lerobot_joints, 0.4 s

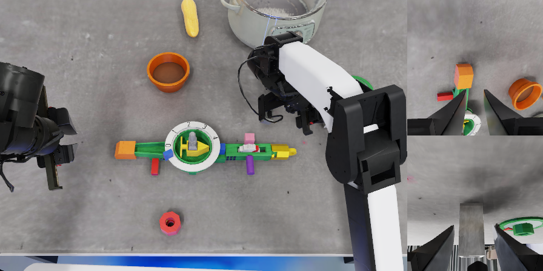R joints 21 137 113 -81 42 -62, 421 -269 43, 2 -71 -71, 100 0 3, 39. L joints -14 66 60 -55 2 -114, 271 232 163, 41 -13 -90, 90 21 38, 18. Camera 4 -1 706, 46 0 -89, 3 -100 2
{"right_j1.pos": 21.3, "right_j2.pos": 136.7, "right_j3.pos": 113.0, "right_j4.pos": -81.3, "right_j5.pos": 41.9, "right_j6.pos": -62.1, "right_grip.pos": 44, "left_j1.pos": -14.2, "left_j2.pos": 66.3, "left_j3.pos": 59.7, "left_j4.pos": -55.3, "left_j5.pos": 1.7, "left_j6.pos": -114.1, "left_grip.pos": 20}

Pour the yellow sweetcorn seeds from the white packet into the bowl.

{"right_j1.pos": 19.3, "right_j2.pos": 136.0, "right_j3.pos": 107.9, "right_j4.pos": -75.8, "right_j5.pos": 42.7, "right_j6.pos": -65.1, "right_grip.pos": 44, "left_j1.pos": -14.2, "left_j2.pos": 66.3, "left_j3.pos": 59.7, "left_j4.pos": -55.3, "left_j5.pos": 1.7, "left_j6.pos": -114.1, "left_grip.pos": 21}
